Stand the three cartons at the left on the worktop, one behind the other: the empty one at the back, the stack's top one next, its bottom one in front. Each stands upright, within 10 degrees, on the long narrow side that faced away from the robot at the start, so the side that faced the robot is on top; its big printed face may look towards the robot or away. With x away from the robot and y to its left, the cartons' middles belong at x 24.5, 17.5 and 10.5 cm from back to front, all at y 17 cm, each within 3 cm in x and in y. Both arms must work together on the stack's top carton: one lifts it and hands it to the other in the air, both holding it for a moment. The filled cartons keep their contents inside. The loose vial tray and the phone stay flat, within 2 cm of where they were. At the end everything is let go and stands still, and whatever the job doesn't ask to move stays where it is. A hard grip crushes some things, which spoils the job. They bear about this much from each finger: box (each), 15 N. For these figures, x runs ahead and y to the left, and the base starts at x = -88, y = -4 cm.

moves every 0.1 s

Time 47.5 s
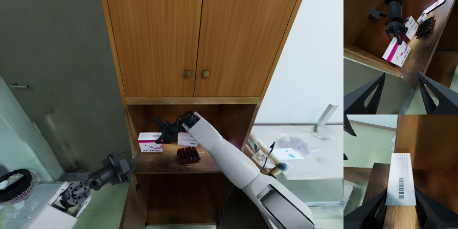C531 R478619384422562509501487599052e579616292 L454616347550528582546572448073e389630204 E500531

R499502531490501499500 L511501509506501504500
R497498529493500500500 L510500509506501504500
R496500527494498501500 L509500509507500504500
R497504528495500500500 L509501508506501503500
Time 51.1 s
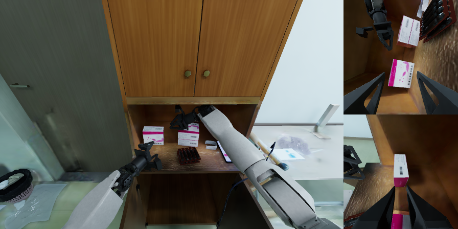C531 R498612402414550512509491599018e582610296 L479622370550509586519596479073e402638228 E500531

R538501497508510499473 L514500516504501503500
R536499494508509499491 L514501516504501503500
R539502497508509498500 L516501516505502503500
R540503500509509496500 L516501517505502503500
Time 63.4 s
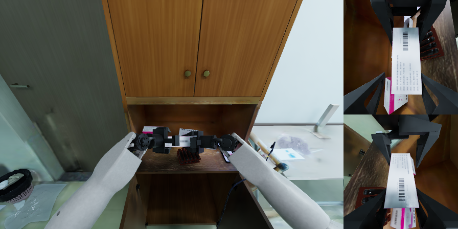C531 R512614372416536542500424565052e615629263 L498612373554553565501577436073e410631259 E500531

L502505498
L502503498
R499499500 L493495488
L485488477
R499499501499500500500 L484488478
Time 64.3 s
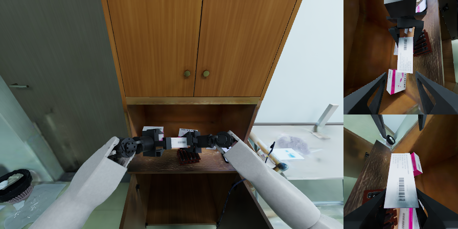C531 R509617373418544535499437578052e610628268 L488603361554549568508578438064e402631249 E500531

R476488509482500501500 L489504480498494493492
R476489508481500501500 L490505479498495493492
R475491507481500501500 L492504479499496493492
R475491507482500501500 L491504480499495494492
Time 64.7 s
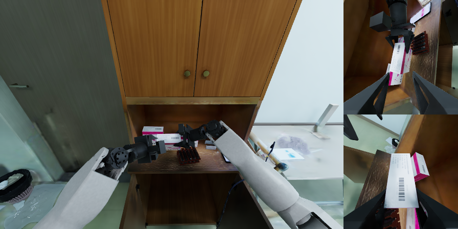C531 R501616376418552523501461592052e600624278 L483603354553544573521576439051e401634238 E500531

R472494509482500501500 L493505482498496495492
R469498508482499501500 L496504485498497495492
R465503509483499501500 L497503492499498497492
R464506508485499501500 L500503496499499498492
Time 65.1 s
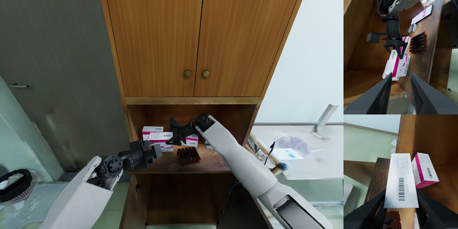C531 R490618380418556510502484599052e589621286 L481603350551542575527575439039e401636232 E500531

R471504505490499501500 L501503498499500499492
R477503503492499502500 L501502499499500499492
R481503503493499502500 L501502499500500500492
R483504504493500501500 L501501499500500500492
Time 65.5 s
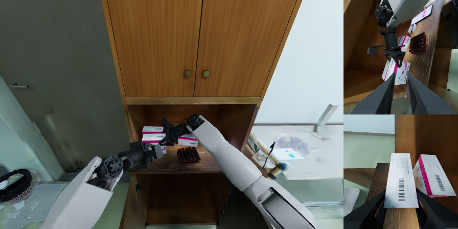C531 R482622382417556504501495600052e580619289 L481603349552542575527575439026e401636231 E500531

R487502502495500500500 L501501499499500500492
R490501499497499501500 L500501499499500500492
R491501499 L500500500500500500492
R493503499498499501500 L500500500500500500492
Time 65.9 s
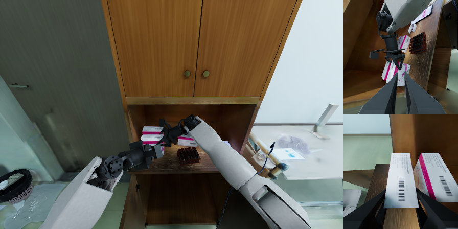C531 R479625383417556502502499600052e577618290 L481604349551542575528574439014e401637231 E500531

R495502499 L500500500500500500493
R496501499 L500500500500500500495
R497503499 L500500500500500500495
R497505499 L500500500500500500495
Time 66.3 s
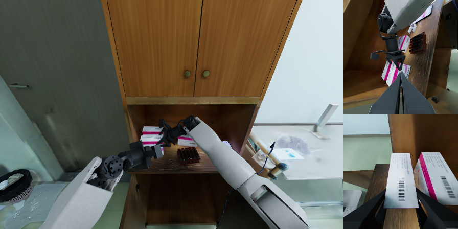C531 R478625383417556501501500600052e576618290 L481604349551542575528574439001e401637231 E500531

R498505499
R498503498499499500514
R498502498500499500512
R498501498500499500507
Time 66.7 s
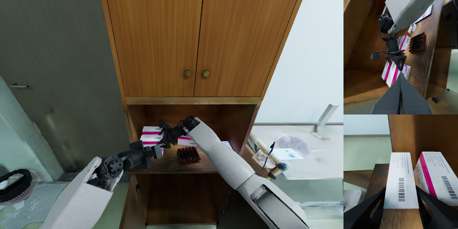C531 R478626383417556501501500600063e576618290 L481604349551542575528574439000e401637231 E500531

R498501498
R498500499
hold
hold
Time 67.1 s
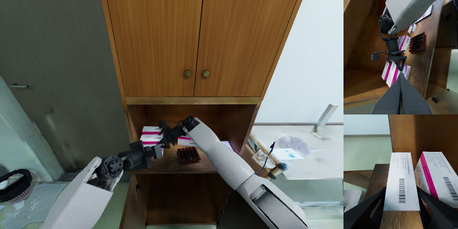C531 R477626383417556501501500600063e575618290 L481604349551542575528574439000e401637231 E500531

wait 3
R512491500500500502500 L508503512497499498500
R524482501500500503500 L516507525493498497500
R522483502 L514503523495499497500
R529485505501502501500 L512498525496498497500
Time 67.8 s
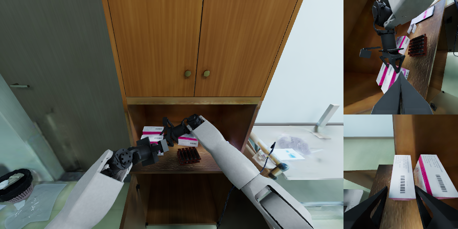C531 R483622383415553500500500600063e580618290 L487606356552546572531568434000e407638240 E500531

R531484503501503502500 L515502528494498497500
R524486501 L513505523494498497500
R528494504502505498460 L513500523496498497500
R534499504504507495460 L514503524494498497500
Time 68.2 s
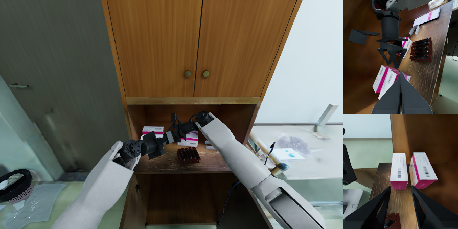C531 R492616384415552504503498600049e586618289 L491607363552549570535563431000e413638247 E500531

R530499503504506496460 L513506523494499497500
R534503506504508494471 L514501523495499497500e526502521
R538504508506511492487 L516503523494498497500e528501522
R536503504506510493500 L515504524494497497500
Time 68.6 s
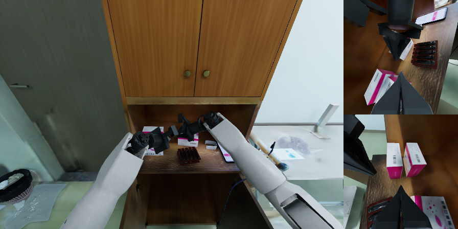C531 R503617385421558516513491599000e595619285 L496611372552554566538555425000e422638256 E500531

R537505505506509493500 L515504524495499498500
R539507506506508492500 L512506526495499500500
R534507505505506493500 L509506524496499501500
R534509506504503493500 L508508523498501506500
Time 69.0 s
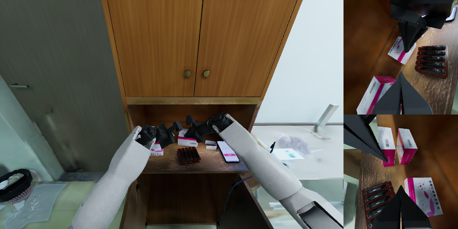C531 R518619387429564529522481596000e605620281 L502614382551559563539549422000e428635265 E500531

R536511508505501493500 L506513524498502511500e509487523
R531509507505500494500 L502511522499502510500e509489520
R532511506504499493500 L501508524500501510500
R529512506503497493500 L503511521500503511500
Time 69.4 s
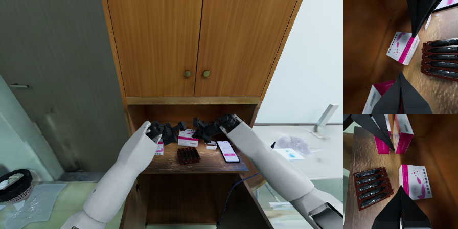C531 R530623389434568532519473595000e611618279 L505620390544567560528553420000e431631273 E500531

R527512506503497494500 L501512520500503512500
R519505506502499497500 L496504514501501507500
R516503504502500497500 L496502512501500506500
R515503504502499497500 L497505511500501506500
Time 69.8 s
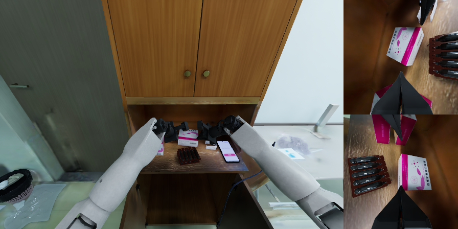C531 R536627390437571532515470594000e615616278 L505623395538571559520556420000e431627278 E500531

R515504504502499497500 L499509510499501506500
R514504504501499497500 L498505509500501505500e506497506
R512504503 L498503508500501504500e507498505
R509502503502500498500 L501503507500501503500
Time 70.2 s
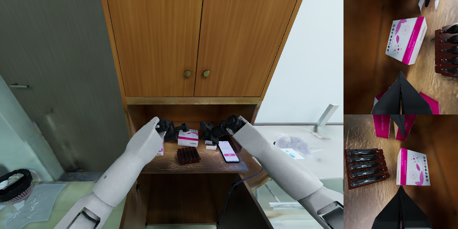C531 R540628391438572532512468594000e617615278 L504625398534574558516557419000e433625280 E500531

R509502502502500498500 L502503506500501503500
R509503502501499498500 L501503506500501504500
R509503502501499498500 L500503506500501504500
R507502502 L499501504
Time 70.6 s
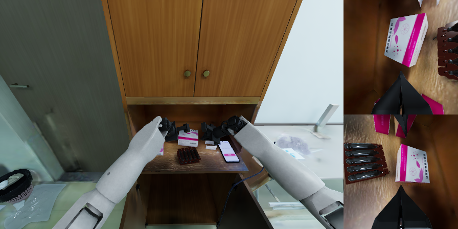C531 R543629392439572532510467594000e618615277 L505627399532575558512557419000e433624282 E500531

R504500501 L499499502
R502500501
R502500501
R502499501
R500509504500498500500 L500511502499499501500
R498518507500496501500 L500520503498499502500
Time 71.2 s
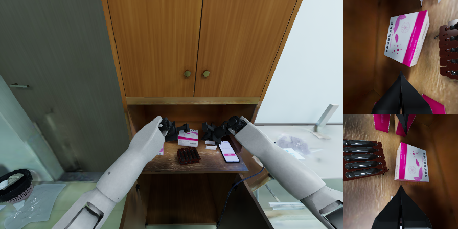C531 R544631393439572532509466593000e618614278 L505629400530576557512557418000e434623282 E500531

R498519506499497501500 L501520502497500502500
R494515504499497501500 L503516501
R492512503500497501500 L503512502
R493511503 L503512502499499500500
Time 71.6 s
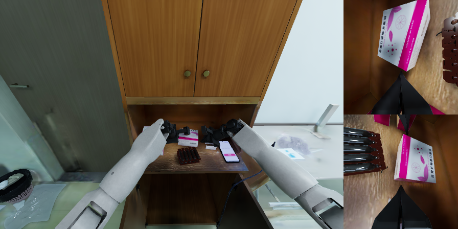C531 R544637395438572529505466594000e615615279 L505633401529578556510556417000e435624283 E500531

R496507503 L502510500
R495505502 L504508499
R494504502 L505506500
R493504502 L505506500
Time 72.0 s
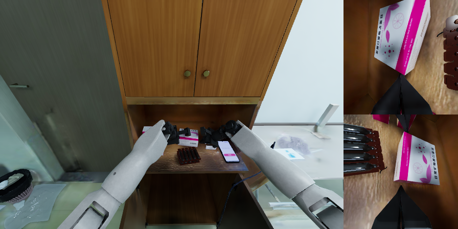C531 R542639396437572529505467594000e614616279 L506636402529578555511555417000e437624282 E500531

R492503502 L507504499
R491500502 L509503497
R492499501 L509503497
R493499501 L507503497
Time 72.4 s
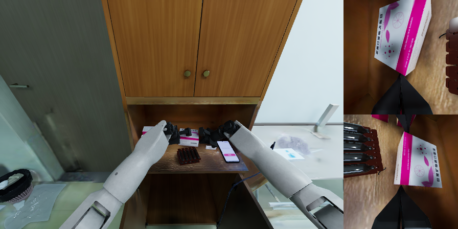C531 R542640396438573529505466594000e613616280 L507636402528578557512556418000e438625283 E500531

R494499500 L506503497
R494499500 L506503497
R494500500 L506503497
R494500500 L506503497
R494500499 L505503497
R495500499 L504502497
R495499499 L504502497
R495499499 L504502497
R496500499 L504502498
R496499499 L503502498
R496499499 L503502498
R496499499 L503502498
R496500498 L503502498
R496500498 L503502497
R496499499 L504502497
R496499499 L503502498
R496499499 L503502498
R496499499 L503502498
R496493499499502504500 L503495498500500497500
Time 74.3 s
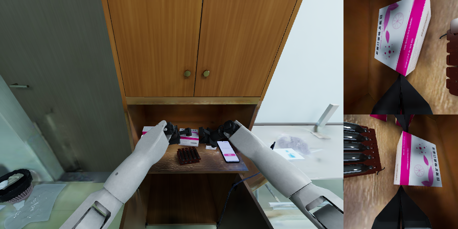C531 R542640397439573530506467594000e612616280 L507636402528578557512556418000e438625282 E500531

R495487499498505506500 L503489498501499495500
R494479498498509510500 L503484497501497491500
R494475495498511513500 L503479496502496488500
R494474493497512515500 L503477494503496486500
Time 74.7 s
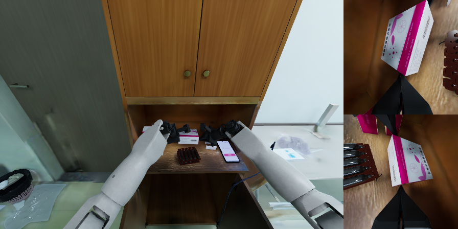C531 R541633398435566538525471592000e612620276 L507631402534573559524555420000e439627280 E500531

R494477491496513514500 L503479493502496485500
R493480490496513514500 L501482492502495485500
R492480489496512515500 L499481493502494485500
R489480490496512515500 L497478492502495484500
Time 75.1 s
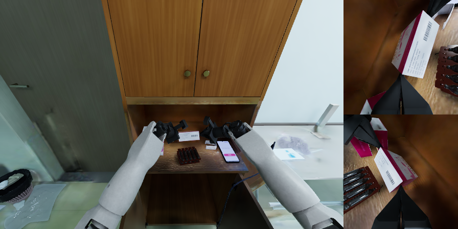C531 R540624397433555550547479586000e610625271 L507625399542565563539550423000e441633275 E500531

R486481490496511515500 L494476493502495484500e518516483
R478479489496510516500 L486473493501494483500e519515484
R475477490496509517500 L483473493500494482500
R474476489497508517500 L482474490500495483500
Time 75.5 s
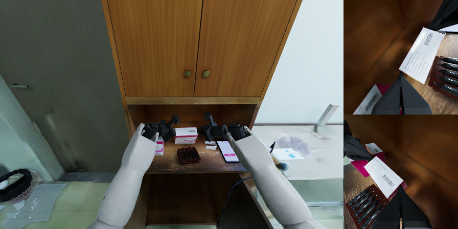C531 R534614395433541562567496574000e597635266 L502615396553552567557537427000e448639267 E500531

R473477487497507516500 L481474489500495484500
R478483476498502509500 L484479479499499491500
R482489466499497504500 L488484470498502497500
R489495473500495501500 L495490477499504500500e495505491
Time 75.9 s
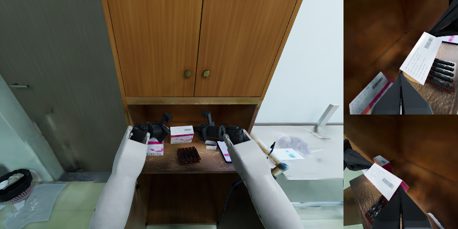C531 R528607388433535566571504570000e589641261 L496609388557548567563528427000e447642262 E500531

R494500472500493498500 L497494475499505503500e492504492
R495503465500491494500e533498489 L499496469498506506500
R496501461501490493500e538496489 L499494463498508507500
R494502462501489493500 L497495466498509508500
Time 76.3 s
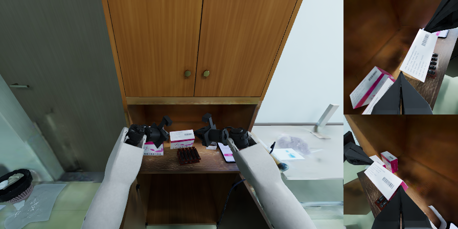C531 R527606379432538563567498574000e597641257 L495609378558553562556529422000e442643259 E500531

R493503467500490493500 L495496472499508508500e478497497
R491504470500490493500 L493495477499507507500e484497498
R493502476500491495500 L495493484500505505500
R493501480500492496500 L496495486500506505500
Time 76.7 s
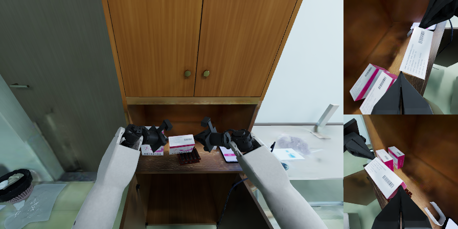C531 R526607370431544558560490579000e605638255 L494609368558561554545531416000e435642257 E500531

R492502482500492496500 L495495488500506505500
R491502483500493496500e520489503 L494493491500505504500e494496503
R493500484500493497500e520489503 L496491492501504504500e498497504
R495499485500493497500 L499491493501504503500
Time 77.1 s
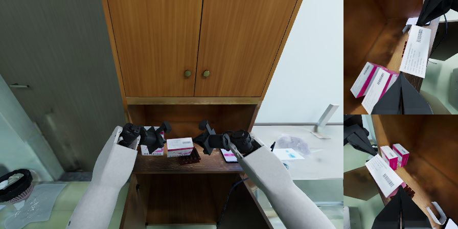C531 R524608366431547555556486582000e610636256 L492610365557565550539532414000e432641258 E500531

R495498486500494497500 L499492492500505503500
R492500485500494497500 L495493493500505503500
R493500487499494498500 L496492495501503502500
R495501490498495500500e510493502 L498493497
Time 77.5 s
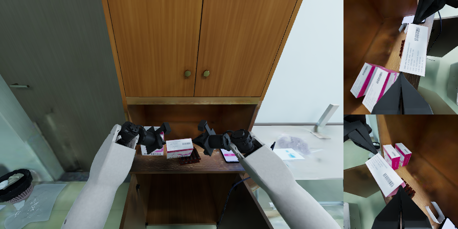C531 R524607364431549553553483583000e613634256 L491609363558568546533532411000e428640259 E500531

R496501492499496500500e508495501 L500494499
R496501492499496500500 L500494500
R496501493499496501500 L500494500
R496501493499496501500 L500494500
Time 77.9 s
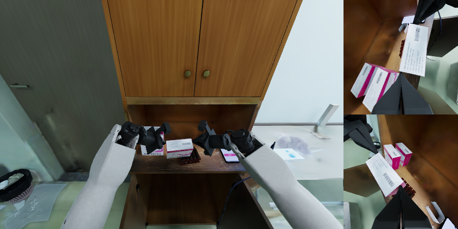C531 R524607364431549553552483584000e615633257 L491609362558568546533533411000e428639258 E500531

R496500494499497501500 L500494500
R496500494499497501500 L500495500
R496501494499497501500 L500495500
R496500494499497500500 L500495499
R496500494499497501500 L500495500
R496500494499497501500 L500495500
R496501494499497501500 L500495500
R496500494499497501500 L500495500
R496500494499497501500 L500495500
R496500494 L500495500
R483501487499498501500 L487496493
R470503480 L475498487501502500500
R465504478499499501500 L470500486
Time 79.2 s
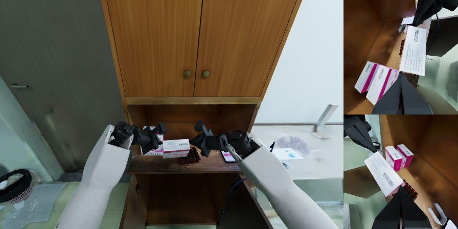C531 R518607361431549554553483583000e612635256 L485607360559567546531534411000e425640256 E500531

R463507478 L469506487
R463506481e483508500 L469506486500502500500
R467504483499498501500e487505502 L474505487e472495482
R466507486 L473507491e470493483
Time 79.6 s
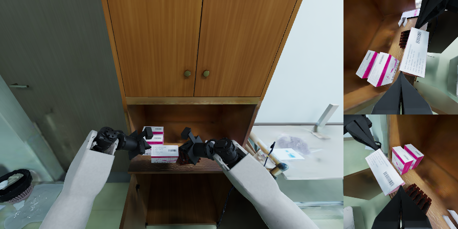C531 R507611356432550554554483583000e605638256 L475610356559566546531534411000e418640249 E500531

R463506490 L469511493
R467506493500498501500 L473508496
R467510496e487501507 L474513499
R468513499499498501500 L474515500e480494486
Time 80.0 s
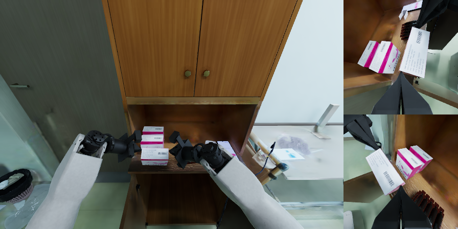C531 R496614355433550555554483582000e599640257 L464613356558567546530535411000e411639244 E500531

R475508499499497502500 L481511499e480492489
R479508498499497502500 L485512499
R483510500500497502500 L488512501
R488513502e501498503 L493513503
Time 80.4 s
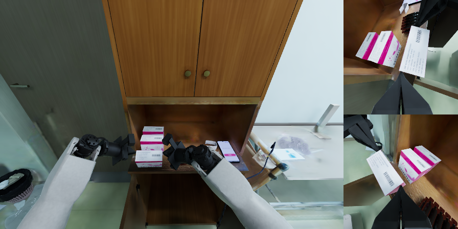C531 R488619356432549554554483583000e594641258 L455619357558567546530534411000e406637240 E500531

R493514501e506497503 L497512503
R498512503 L501508505
R500511506 L503506507e498497505
R500511509 L503506509e498496508
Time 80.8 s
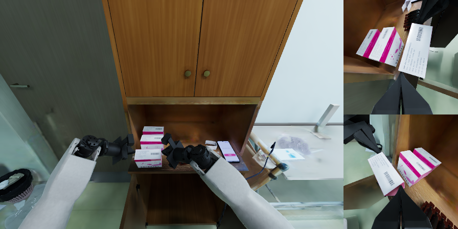C531 R487619359431547554553482583000e595639260 L454621361559566547531535412000e406637241 E500531

R500511510497499499500 L502506510
R499511510497499499500e505492510 L501506509
R499511508e507492510 L501505508
R500510505 L501504507
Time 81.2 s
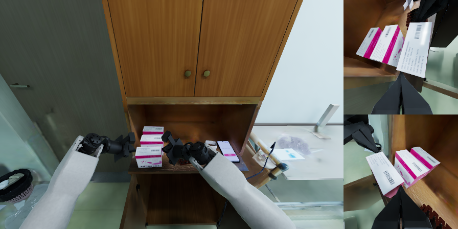C531 R487621364431548554553483583000e596637264 L454623365559566546531535411000e407636244 E500531

R500509501 L502503503
R500509501 L501503503
R500509502 L501503504
R500509504e507494506 L501503506
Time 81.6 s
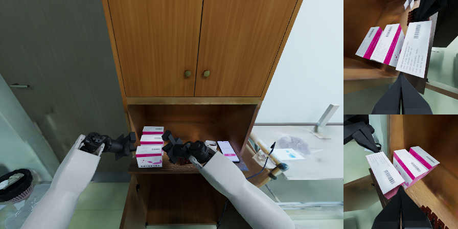C531 R487621366431548554553483583000e596636265 L455623367559566546530534411000e407636246 E500531

R500509503e508493506 L501503506
R501509500 L501502503
R501508498
R501508497
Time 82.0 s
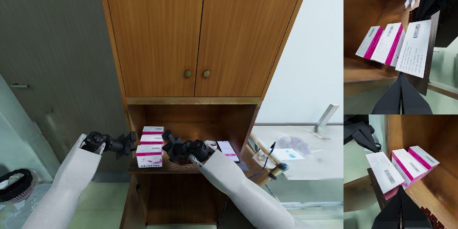C531 R487622368431548554553483583000e597635267 L455624368559566546530534411000e408635247 E500531

R501508497
R501508497
R500506497
R500505498
R500504498
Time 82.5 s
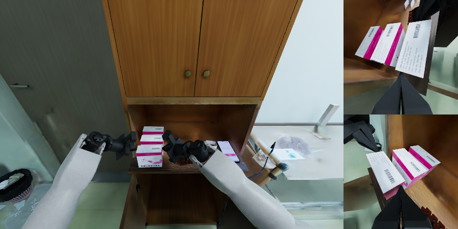C531 R488622367430548553552483584000e598634267 L455624368559567545530534411000e408635247 E500531

R500504498
R500503499
R499502499
R499502499
R499502499
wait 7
R505500500 L495499501
R510499501 L490498502
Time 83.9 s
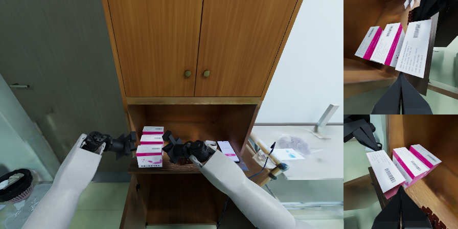C531 R488623366430549552551485584000e598634266 L455624368560567545529534411000e408635247 E500531

R515498501 L486497502
R519495504503502500500 L482496502
R523487502507503499500 L479490498505498501500
R525481499510504499500e528492494 L478486493508497502500
